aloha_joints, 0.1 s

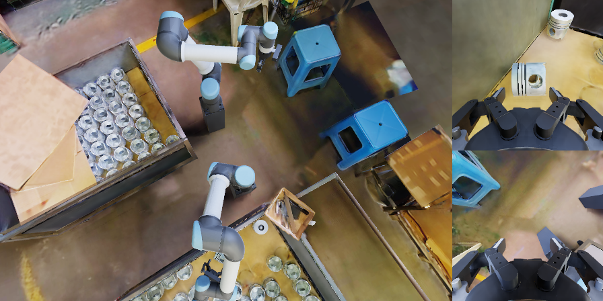R joints -205 -116 117 -90 -91 18, -329 -282 488, 2 1 -100, 68 73 2, 85. L joints -120 -142 -83 -86 103 -166, 336 711 102, -51 -43 -74, -65 76 1, 85. Camera 173 447 1809, -9 -23 -97, -93 36 0
[-2.102, -2.472, -1.448, -1.496, 1.797, -2.890, 1.00, -3.572, -2.025, 2.044, -1.575, -1.588, 0.314, 1.00]

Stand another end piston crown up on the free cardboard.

[-2.094, -2.473, -1.466, -1.479, 1.792, -2.884, 1.00, -3.572, -2.025, 2.044, -1.575, -1.588, 0.314, 1.00]
